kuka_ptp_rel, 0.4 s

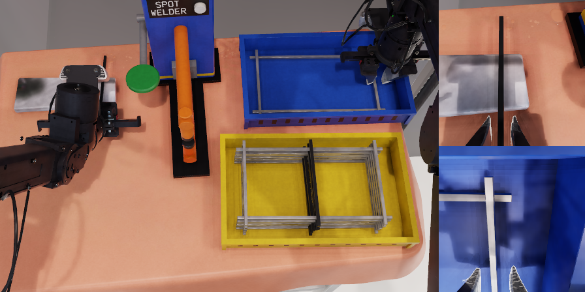R joints -4 146 130 -71 -2 -2, 496 -341 25, -1 1 -100, -6 -100 -1, 22. L joints -18 115 58 15 -11 -10, 470 173 25, 71 -7 -70, -8 -100 2, 16. Camera 1 -3 868, 41 -4 -91, -8 -100 1

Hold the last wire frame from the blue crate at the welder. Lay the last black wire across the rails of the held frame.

R: PTP_REL {A1 -0.08, A2 0.07, A3 -0.76, A4 0.86, A5 0.00, A6 -0.10}
R: GRIP(19.1)
L: PTP_REL {A1 -0.02, A2 0.76, A3 -0.09, A4 0.78, A5 -0.04, A6 -0.05}
L: GRIP(13.0)
